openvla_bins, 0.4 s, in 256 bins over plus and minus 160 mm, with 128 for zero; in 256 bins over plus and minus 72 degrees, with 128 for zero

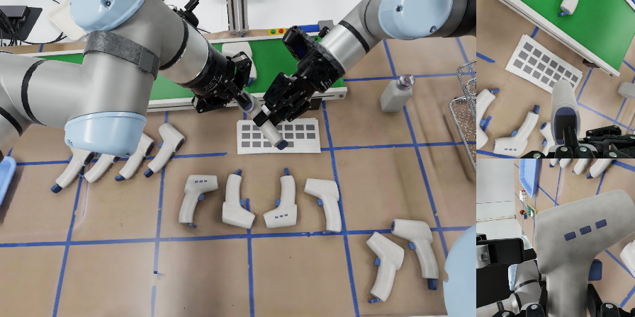R 52 -71 605, -70 66 26, 49 19 85, 40. L 4 -117 582, 46 16 87, 73 -63 -27, 1. Camera 815, -5 -40 -91

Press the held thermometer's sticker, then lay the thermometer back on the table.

128 128 128 128 128 128 1 130 128 131 128 128 128 1
